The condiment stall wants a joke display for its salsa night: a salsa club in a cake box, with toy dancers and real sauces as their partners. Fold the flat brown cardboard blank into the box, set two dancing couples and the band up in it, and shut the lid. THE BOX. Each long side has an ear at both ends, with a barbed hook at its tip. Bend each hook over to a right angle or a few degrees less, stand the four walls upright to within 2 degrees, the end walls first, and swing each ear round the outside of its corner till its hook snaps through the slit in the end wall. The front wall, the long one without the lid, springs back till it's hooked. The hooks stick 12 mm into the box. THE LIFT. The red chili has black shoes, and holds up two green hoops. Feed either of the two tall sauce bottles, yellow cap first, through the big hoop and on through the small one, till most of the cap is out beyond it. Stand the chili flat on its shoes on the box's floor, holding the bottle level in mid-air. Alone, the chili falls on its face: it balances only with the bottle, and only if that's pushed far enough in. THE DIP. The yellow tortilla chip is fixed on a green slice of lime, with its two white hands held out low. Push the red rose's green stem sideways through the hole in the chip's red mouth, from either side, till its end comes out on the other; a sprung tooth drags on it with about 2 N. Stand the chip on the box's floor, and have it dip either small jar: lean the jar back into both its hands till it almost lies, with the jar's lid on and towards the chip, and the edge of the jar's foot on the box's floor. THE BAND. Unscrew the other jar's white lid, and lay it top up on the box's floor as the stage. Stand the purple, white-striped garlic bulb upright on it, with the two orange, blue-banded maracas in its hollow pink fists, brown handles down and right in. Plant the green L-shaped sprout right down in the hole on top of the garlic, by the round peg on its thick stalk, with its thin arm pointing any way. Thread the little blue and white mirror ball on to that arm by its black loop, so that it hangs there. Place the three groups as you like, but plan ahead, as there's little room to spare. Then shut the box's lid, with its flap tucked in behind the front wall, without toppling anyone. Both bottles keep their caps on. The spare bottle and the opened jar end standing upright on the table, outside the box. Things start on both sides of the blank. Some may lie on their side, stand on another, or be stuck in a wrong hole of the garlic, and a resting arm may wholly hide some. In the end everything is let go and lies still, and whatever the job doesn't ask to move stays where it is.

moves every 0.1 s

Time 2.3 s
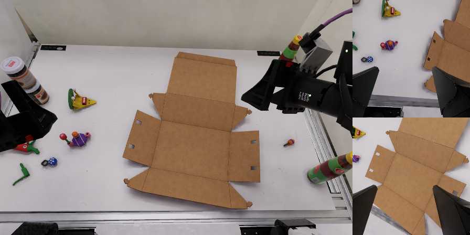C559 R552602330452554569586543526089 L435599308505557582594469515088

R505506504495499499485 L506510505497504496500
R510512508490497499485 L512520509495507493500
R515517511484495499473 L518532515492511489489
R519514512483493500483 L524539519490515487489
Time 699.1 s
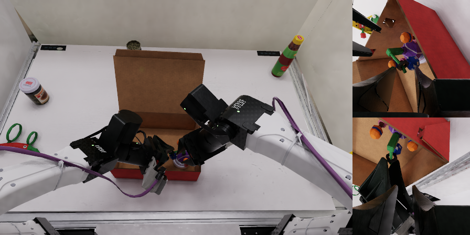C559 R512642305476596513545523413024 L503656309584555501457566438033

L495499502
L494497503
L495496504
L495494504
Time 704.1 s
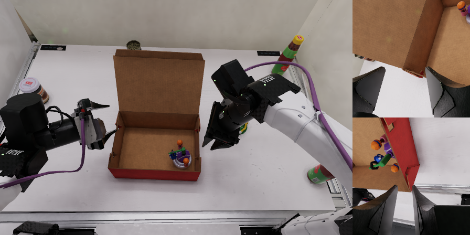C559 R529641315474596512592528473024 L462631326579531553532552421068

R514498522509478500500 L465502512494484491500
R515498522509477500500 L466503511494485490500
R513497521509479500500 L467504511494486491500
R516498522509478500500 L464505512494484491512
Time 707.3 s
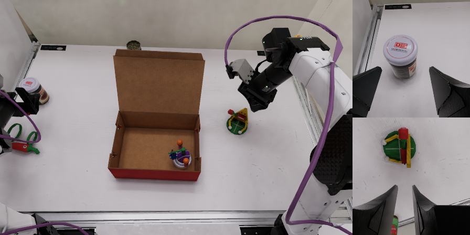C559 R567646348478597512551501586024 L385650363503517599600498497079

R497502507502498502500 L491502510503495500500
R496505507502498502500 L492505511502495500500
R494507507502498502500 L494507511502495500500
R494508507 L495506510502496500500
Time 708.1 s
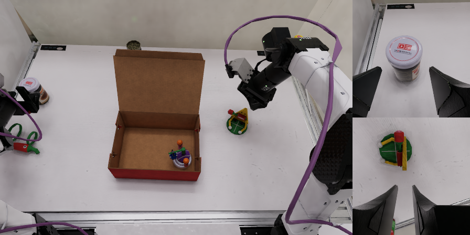C559 R567646350478597515550498586024 L383652365502516599600498499079

R495507500 L498500506502497500500
R495507500 L498500506502497500500
R495507500 L498500506502497500500
R495507500 L498500505502497500500
R495507500 L498500505502497500500
R496506500 L498500505502497500500
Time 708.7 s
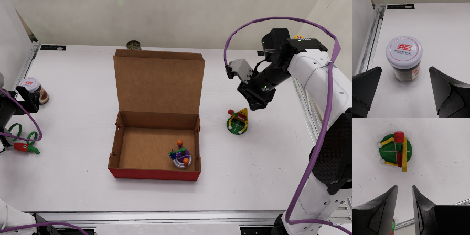C559 R567647350478597514550499587024 L383652365502516599600498499079

R496504500 L497500505502497500500
R497501500 L497500505502497500500
R497499500 L498500505502497501500
R498499500 L498500504502497501500
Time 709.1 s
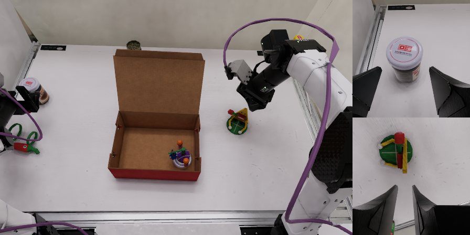C559 R567648350478597514550499587024 L383652365501516599600498499079

R497499500 L498501504
R498499500 L498502504
R498499500 L498503503
R498499500 L499503503
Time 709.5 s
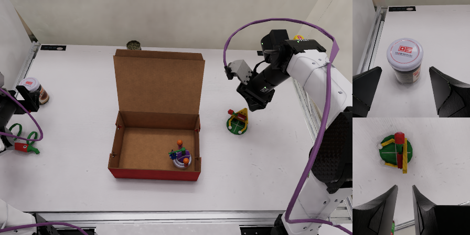C559 R567648350478596514550499587024 L383651365501515599600498500079

R497499500 L499502503
R497499500 L499502503
R498499500 L499502503
L499502503
L499502502
L499501501
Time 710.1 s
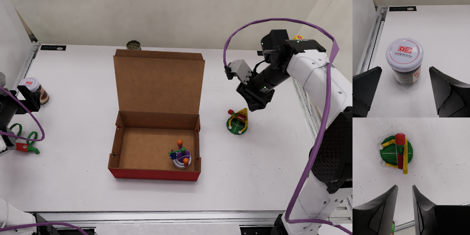C559 R567648350477596514549500587024 L383652366499515599600498501079

hold
hold
hold
hold
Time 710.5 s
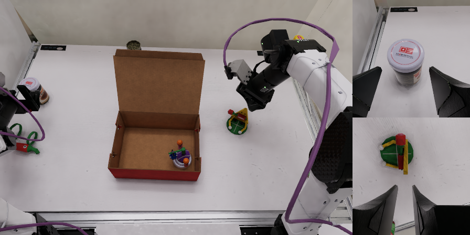C559 R566648350477596514549500587024 L382652366499514599600499501079

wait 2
R498508502
R496515503
R496516503
R495518503
R495516504
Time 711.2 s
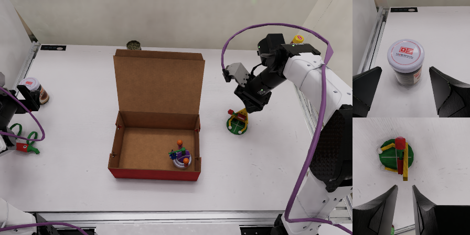C559 R566652351476596513549500587024 L382652366499514599600499502079

R495515504
R496512503
R496511502
R497510502
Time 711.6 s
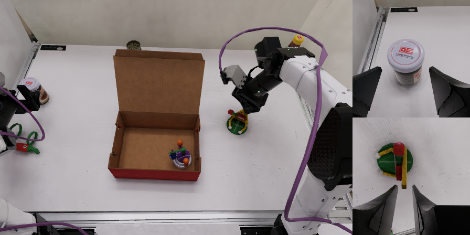C559 R565655352476596514548499588024 L382652366499514599600499502079

R497509501
R497510501
R496511501
R497510500
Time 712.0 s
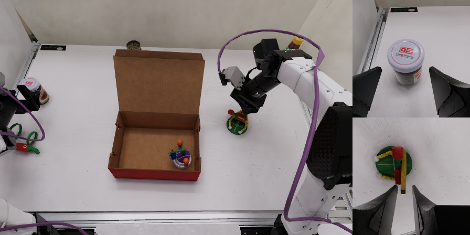C559 R564657352476596514548499588024 L382652366499514599600499502079

R498508500
R499505500
R499504500
R499504499
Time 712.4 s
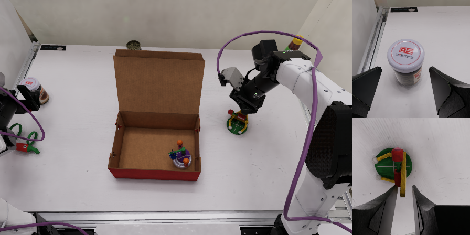C559 R564657352476596514548499588024 L382652366499514599600498502079

R499504499
R499503498
R499504498
R499504498
R499503498
R499504498
R499504498
R499504498
R499504498
R499503498
R499503498
R500502499
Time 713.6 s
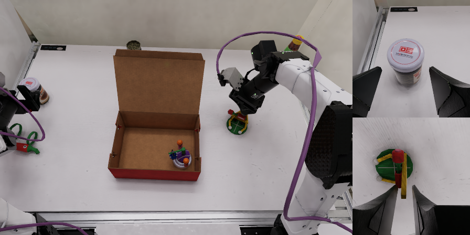C559 R564658352476596514549500587024 L382652366499514599600498502079

hold
hold
hold
R501501499500500499476
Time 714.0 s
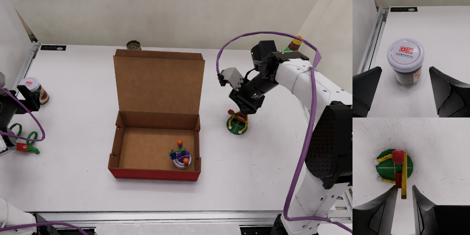C559 R563658352476596514549500587020 L382652366499514599600498502079

R501501499499500499476
R501501499500500499485
R501500500500500499494
R501500500500500499494
R501501500500500499494
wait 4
R501487499
R501474499
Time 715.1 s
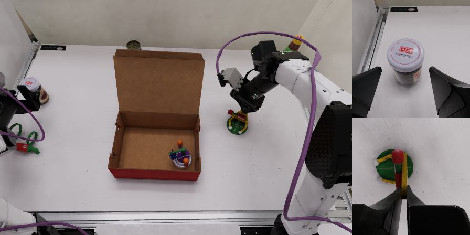C559 R563658352476596513549500587007 L382652366499514599600498502079

R501467499
R501463501
R501472500
R501481497
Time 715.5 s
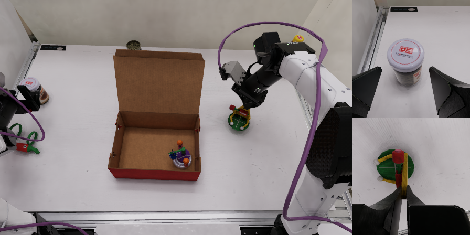C559 R563652352476596513549500587007 L382652366499514599600498502079

R501487497
R501487499
R501487501
R501487502
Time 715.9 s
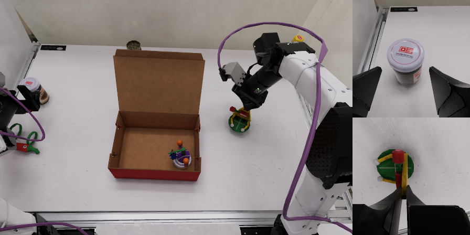C559 R563652351476596512549502587007 L382652366499514599600498502079

R501487503
R501487503
R501487503
R501487503
R501487503
R501488503
R501491502
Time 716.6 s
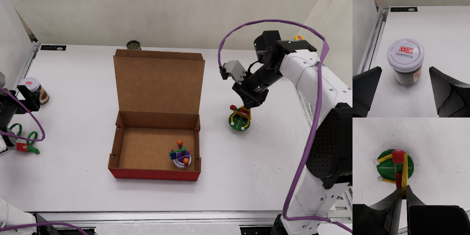C559 R563650352476596512549501587007 L382652366499514599600498502079

R501493500
R501493501
R502493501
R502493501
R502493501
R502493502
R502493502
R502493501
R502493502
R502493502
R502493502
R502493502
R498478498502502500494
R494463494503504501494
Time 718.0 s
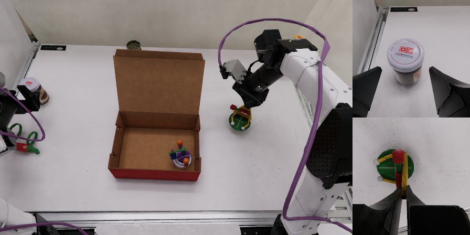C559 R563648352476596512549501587007 L382652366499514599600498502079

R482450481505510504494
R471443467507515507494
R459443457508520510494
R453450453507524512494
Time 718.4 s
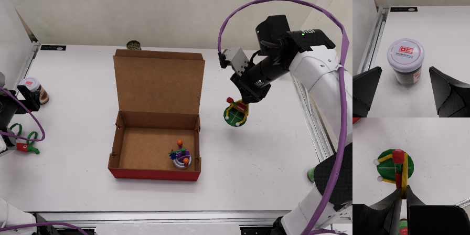C559 R554631344472593524558497581007 L382652366499514599600498502079

R454469460503525512494
R458484471501525511494
R462493480500524510494
R475499490500519507494
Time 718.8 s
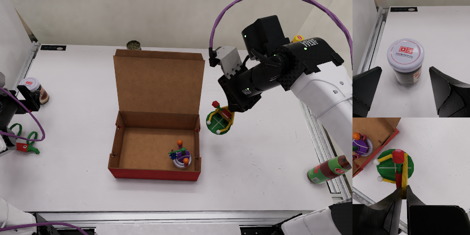C559 R540623333468590530572502569007 L382652366499514599600498502079

R474498492502519508494
R471497492503520508494
R464496489503521509494
R471496493504516508494
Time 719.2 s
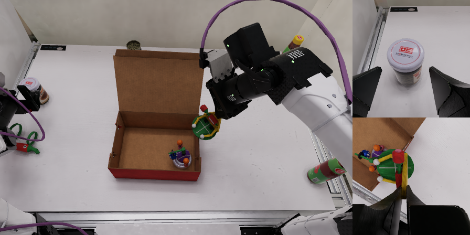C559 R530622327467588534580508559007 L382652366499514599600498502079

R470497495503517508494
R470500496503520508494
R463501494502522508494
R470502496502517507494
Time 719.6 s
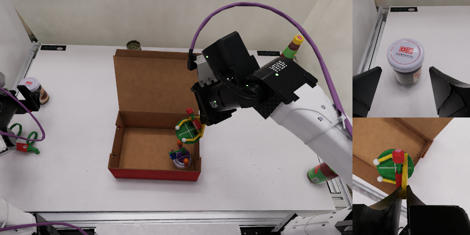C559 R519621323466586538587513548007 L382652366499514599600498502079

R471501498502518507494
R469503500501520507494
R462504498500522507494
R454503494499522508494
